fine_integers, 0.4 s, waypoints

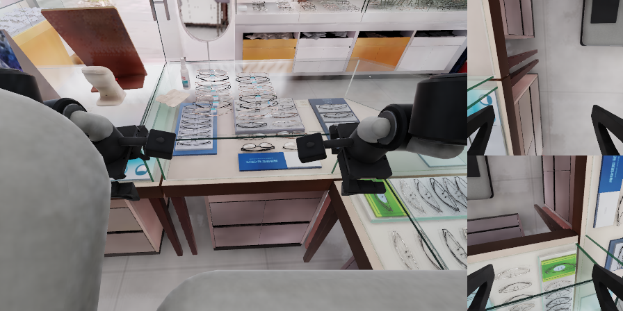R 366 -153 315, 27 0 -96, 96 -1 27, 89. L 354 250 315, 17 -17 -97, -99 0 -17, 89. Base. Camera 64 61 668, 70 1 -71, 0 -100 -1
36566,-15299,31516,20821,20694,2775,8879,35420,25023,31470,-21850,22233,-3795,8879,0,0,0

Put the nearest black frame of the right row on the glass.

36563,-15296,31502,20833,20701,2765,8879,35426,25024,31470,-21846,22234,-3795,8878,1957,-407,31
